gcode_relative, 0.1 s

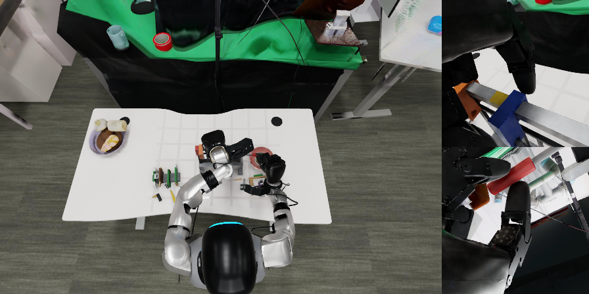R 366 -169 182, 88 43 -19, 24 -7 97, 12, tips -8 78 125, 2 99 124, -44 50 62. L 389 -21 223, 0 -17 -98, -100 6 -2, 56, tips -17 -53 127, -18 -120 126, -52 -47 58. Camera 1 3 1077, 42 -2 -91, -8 -100 -2

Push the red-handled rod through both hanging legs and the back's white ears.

T1 G91 G1 X0.0 Y0.0 Z0.0 A0.0 B0.0 C0.0 S0.0
T2 G91 G1 X0.0 Y0.0 Z0.0 A0.2 B0.0 C0.0 S27.9
T2 M100 (thumb) 0.5 -3.5 -0.1
T2 M100 (index) 0.6 2.1 -0.1
